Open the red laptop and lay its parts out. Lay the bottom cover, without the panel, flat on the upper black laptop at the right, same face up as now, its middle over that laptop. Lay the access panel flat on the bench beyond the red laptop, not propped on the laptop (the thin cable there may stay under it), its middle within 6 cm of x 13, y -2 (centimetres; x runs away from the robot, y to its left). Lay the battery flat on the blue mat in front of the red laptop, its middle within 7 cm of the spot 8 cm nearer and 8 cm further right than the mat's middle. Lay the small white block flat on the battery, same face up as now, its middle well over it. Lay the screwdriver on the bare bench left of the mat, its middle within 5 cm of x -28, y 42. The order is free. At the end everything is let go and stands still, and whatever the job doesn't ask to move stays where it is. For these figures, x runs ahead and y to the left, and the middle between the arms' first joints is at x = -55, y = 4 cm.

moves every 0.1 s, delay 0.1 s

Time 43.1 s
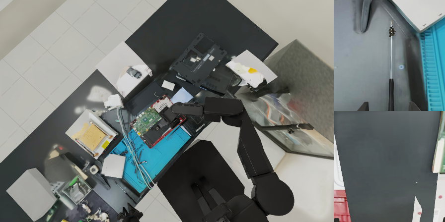C583 R503787274498600499432500573080e573708279 L445770155449571550570500571029e465709063

R496510500501499499507
R498509499
R498511497
R498512496
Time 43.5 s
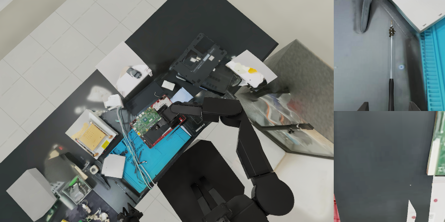C583 R502788275498600500432499573092e572709279 L445770155449571550570500571029e465709063

R499511496
R500510494
R500509493
R500509493
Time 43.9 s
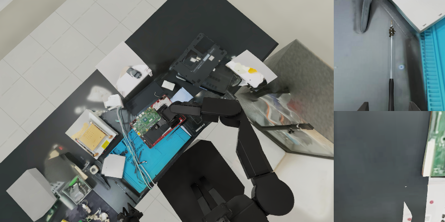C583 R501789276498600500432498573092e571709278 L445770155449571550570500571029e465709063

R500509493
R500509493
R500506495
R500503499
hold
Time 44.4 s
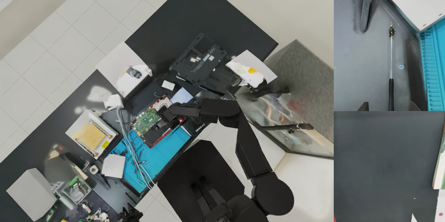C583 R501791274499600500431500572092e570710278 L445770155449571550570500571029e465709063

hold
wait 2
R500503498
R500505497
R501507496499499500500
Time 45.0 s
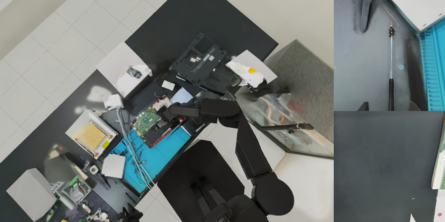C583 R501791274499600500431499572092e570710278 L445770155449571550570500571029e465709063

R501508498
R501508500
R501506500
R501505499
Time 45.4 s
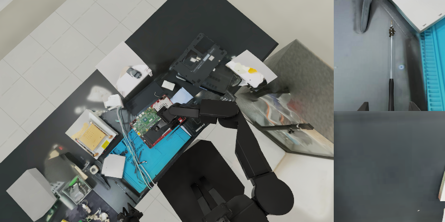C583 R501794274499600500430500572092e569711277 L445770155449571550570500571029e465709063

R500506500
R500506500
R501506499
R500500500
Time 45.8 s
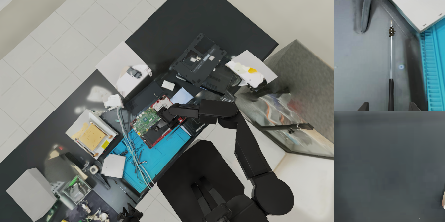C583 R501796274499600500430500571092e569712277 L445770155449571550570500571029e465709063

hold
hold
hold
R500500500500500500460
R500500500500500500460
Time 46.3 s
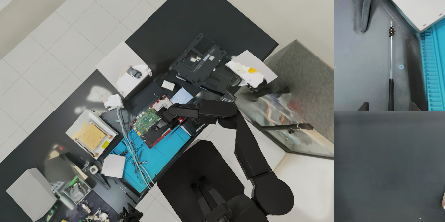C583 R501796274499600499430500571085e568712277 L445770155449571550570500571029e465709063

R499500501500501501460
R500500501500500500460
R500500501500500500460
R500500501500500500460
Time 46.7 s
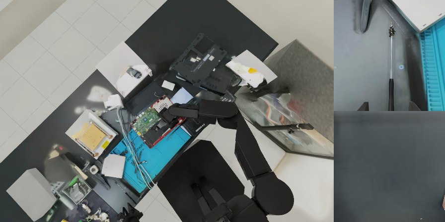C583 R501796274499600499430500571076e568712276 L445770155449571550570500571029e465709063

R502499499
R504497497
R504494496
R504491495
R506485498
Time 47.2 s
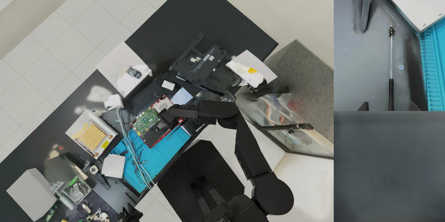C583 R501795272500600500430500571076e569712277 L445770155449571550570500571029e465709063

R507480499
R506476497
R504471497
R500476501501499504490
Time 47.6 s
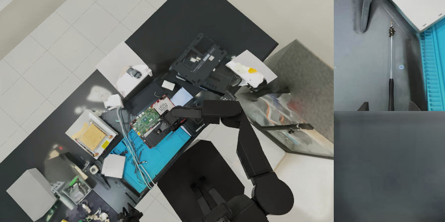C583 R505791269502600499430503571076e573711278 L445770155449571550570500571029e465709063

R498484503501499503490
R498491504
R498492504
R498492504
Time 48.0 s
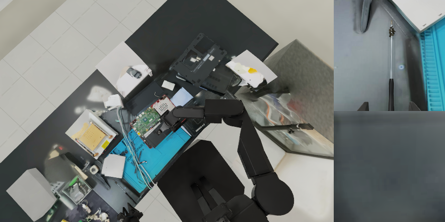C583 R506788269501600499430502571076e574710279 L445770155449571550570500571029e465709063

R498492504
R498492504
R499495503
R500498502
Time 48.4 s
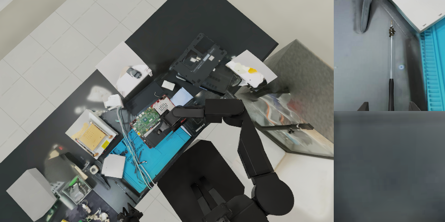C583 R505786269500600500429500571076e575709279 L445770155449570550570500571029e465709063

hold
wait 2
R503500486
R505500473
R507503460498497501490
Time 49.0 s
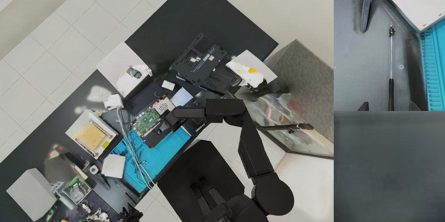C583 R505785268499600501431499572076e576709279 L445770155449570550570500571029e465709063

R509507454498496500490
R510507459498496499490
R509505460498496499490e498504498
R509505460e495502498
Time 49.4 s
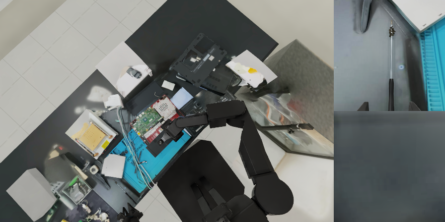C583 R507785254498600500430499571076e578712279 L445770155449570550570500571029e465709063

R510505462500496499490
R506506463499496500490
R506511465499497500490
R505512470498497499490e488503496
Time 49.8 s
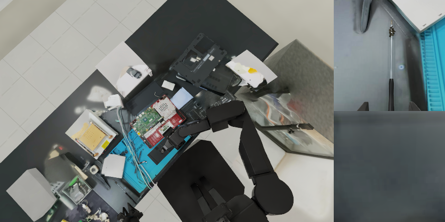C583 R510785244498600501429498571076e577713278 L445770155449570550570500571029e465709063

R502515479498496499490e484499497
R498515492501496499490
R496513498
R497515498
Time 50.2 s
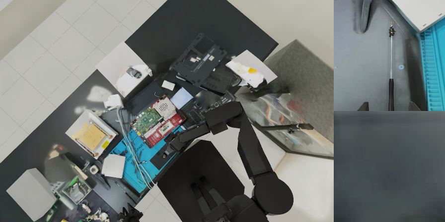C583 R511790238499600499428500569076e574715277 L445770155449570550570500571029e465709063

R499516496
R500516495e490502497
R501515493e490501497
R500510495
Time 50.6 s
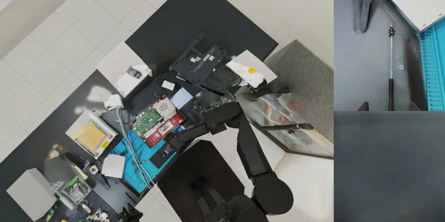C583 R511795238499600499428500569076e573715277 L445770155449570550570500571029e465709063

R496507498
R496509499
R497510498
R498508496
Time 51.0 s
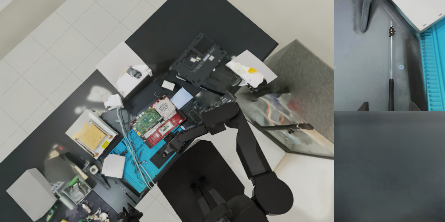C583 R511797238499600499428500569076e572715276 L445770155449570550570500571029e465709063

R499506495
R499505495
R499505495
R499504495
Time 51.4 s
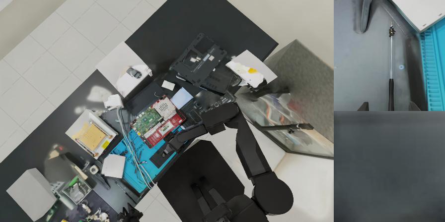C583 R510797238499600500428499569076e571716276 L445770155449570550570500571029e465709063

R501503497
R501502499
hold
hold
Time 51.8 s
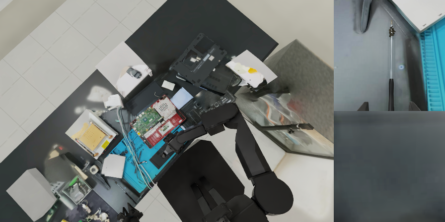C583 R510798237499600500427500569076e571716276 L445770155449570550570500571029e465709063

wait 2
R500501500500500500519
R500501500500500500519
R498490503500500500516
R497480505
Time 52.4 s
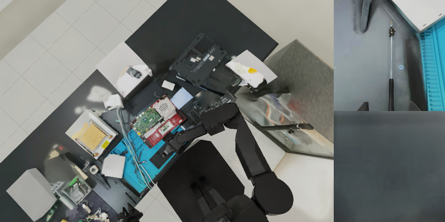C583 R510798237499600500427500569091e571716276 L445770155449570550570500571029e465709063

R497466507
R496452512
R498446521501503504500
R502446528500507504500
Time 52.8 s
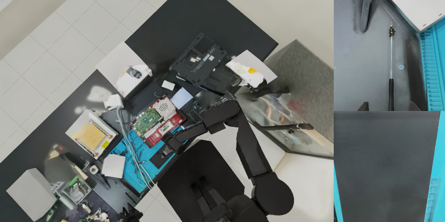C583 R509786238500600499427501568092e572710278 L445770155449570550570500571029e465709063

R502463535500512506495e525467514
R499480540500515508495e525475510
R505492530500511503500
R505497533500513503500
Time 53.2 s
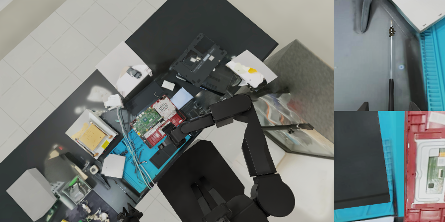C583 R508774250492600498438496578087e579700282 L445770155449570550570500571029e465709063

R500498537499516505500
R502498532500513503500
R504500533499513503492
R502500534498515506492
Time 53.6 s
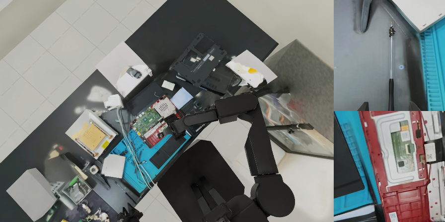C583 R508773261486599499452494587086e585699284 L445770155449570550570500571029e465709063

R504500531499513503500
R507500534499514503500
R501499535498516505500
R505500530499513503500
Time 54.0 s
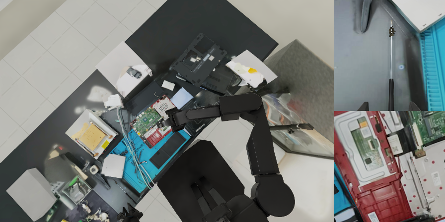C583 R506773271479598500468493594079e589699284 L445770155449570550570500571029e465709063

R506501534499514503492
R503500536498516506492
R504500530499513504495
R507500533499513503500
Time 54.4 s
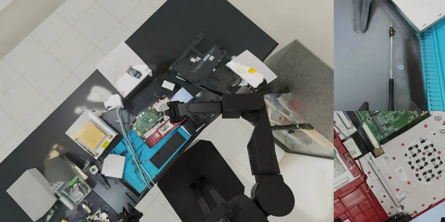C583 R505773282472596503485493599071e592700284 L445770155449570550570500571029e465709063

R504500536498516505500
R505500531499513503500e510508498
R507500532499513503492e510509498
R505501537498516506492
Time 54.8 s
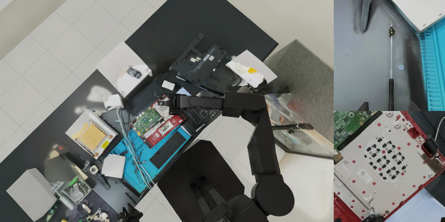C583 R505772293468594506502494600069e594702283 L445770155449570550570500571029e465709063

R506500531499513504500
R506501533499513503496
R504504535498514505500
R504505535499514504500
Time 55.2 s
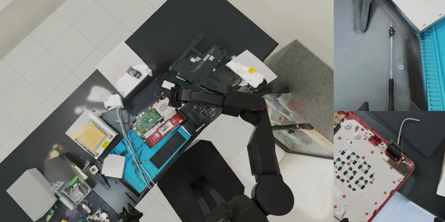C583 R505773304462592510519497598060e595704283 L445770155449570550570500571029e465709063

R502511530499510502500
R497514524498506502500
R498516524498506502500
R502513523499507502500
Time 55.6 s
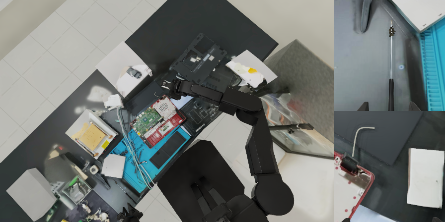C583 R504777316460591514531499595058e592706282 L445770155449570550570500571029e465709063

R504509517499506501500
R502508511
R499508508
R499508507
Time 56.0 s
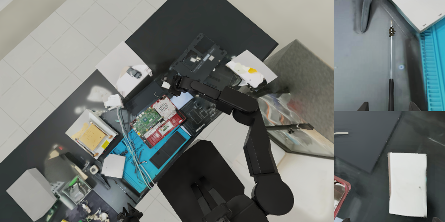C583 R505781322460590515535500594058e589707282 L445770155449570550570500571029e465709063

R501507507
R502507507
R502507507
R501507506
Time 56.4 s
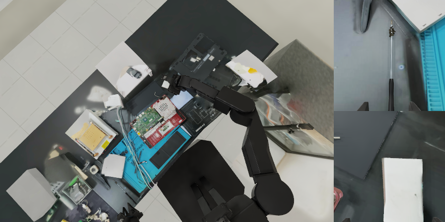C583 R504783324459590515536501593058e586708281 L445770155449570550570500571029e465709063

R501506505
R502504503
R503502501
R502502500
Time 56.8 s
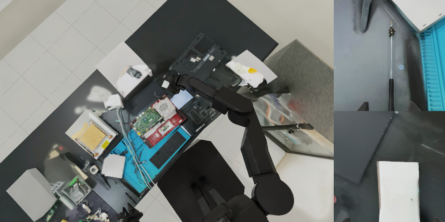C583 R504784325459590515536501593058e584709281 L445770155449570550570500571029e465709063

R502502500
R502502500
R502501501
R502501501
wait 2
R497510503
R492519505
R492527503
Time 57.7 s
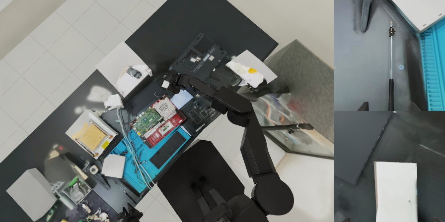C583 R503786326458590515536501593058e582709280 L445770155449570550570500571029e465709063

R493527501
R500524503
R504521505
R504515504
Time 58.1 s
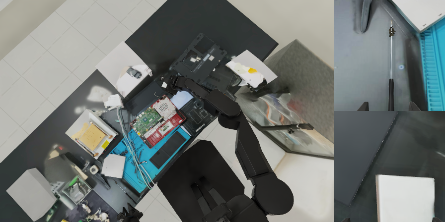C583 R500796326458590515535501594058e572713277 L445770155449570550570500571029e465709063

R502511502
R500506500500501499460
R500500500
R500500500500500500515
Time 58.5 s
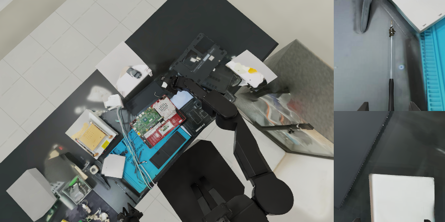C583 R501798327459590515536501593039e569714276 L445770155449570550570500571029e465709063

R497500496500499501524
R497500497500499501518
R499499497
hold
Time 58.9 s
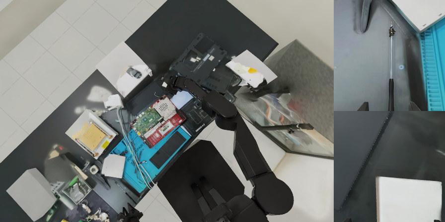C583 R500798327458590515536501593057e569714276 L445770155449570550570500571029e465709063

hold
R502499500
R502499501
R502499501
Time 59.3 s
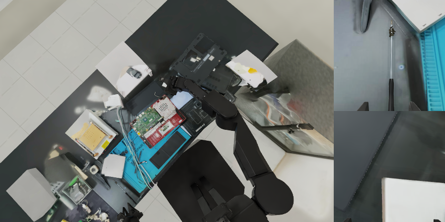C583 R500798326458590515535501594057e569714276 L445770155449570550570500571029e465709063

hold
hold
hold
R500501500500500500460
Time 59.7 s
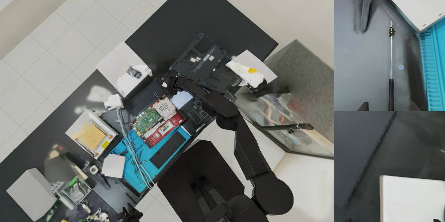C583 R500798326458590515535501594057e569714276 L445770155449570550570500571029e465709063

R500503500500500500460
R500503502500501500460
R501504503500501499466
R502504503500501499466
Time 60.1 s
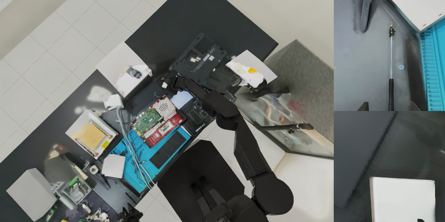C583 R500798326457589514534502594035e569714276 L445770155449570550570500571029e465709063

R502504502500501499466
R502495500
R502485501
R500472500
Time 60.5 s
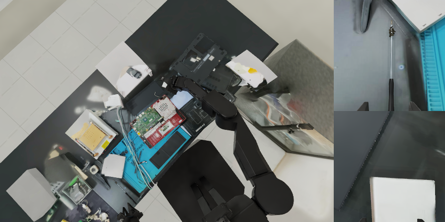C583 R501798327459590514536501593035e570713276 L445770155449570550570500571029e465709063

R498463503
R491459501501498503490
R486460500501498504490
R487474499501498503490
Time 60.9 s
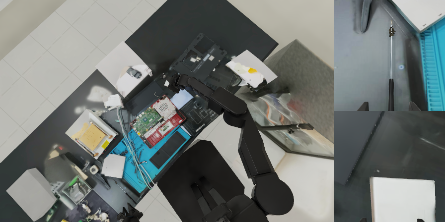C583 R504789327461591514536501593035e578710280 L445770155449570550570500571029e465709063

R492486501
R495492502
R496492503
R496492503
R496493503
R496493502
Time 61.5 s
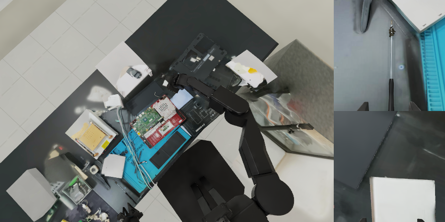C583 R502785326460591514535501594035e580709280 L445770155449570550570500571029e465709063

R497495502
R498498500
hold
hold
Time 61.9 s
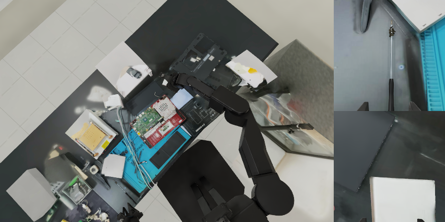C583 R501784327459590514535501594035e580708281 L445770155449570550570500571029e465709063

R494493488
R490487477
R487485464499496502490
R488489459499495502490
R491491458499495501490
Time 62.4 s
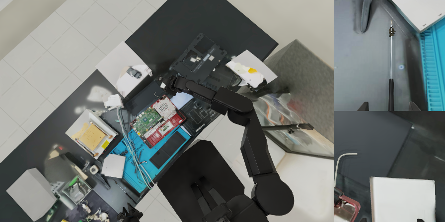C583 R498778320459590516536500593035e584707281 L445770155449570550570500571029e465709063

R495499468499496500490
R500504468499495500490
R504506465499495499490
R505507458499494499490
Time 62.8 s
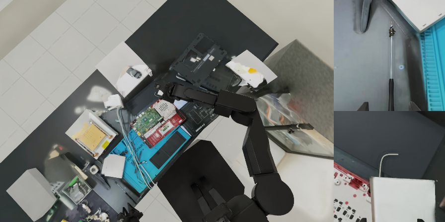C583 R495774308457589514532500595035e587708282 L445770155449570550570500571029e465709063

R503507468499495499490e510513497
R504507466499494499490e509514496
R505508464499495499490
R505507457499493499490
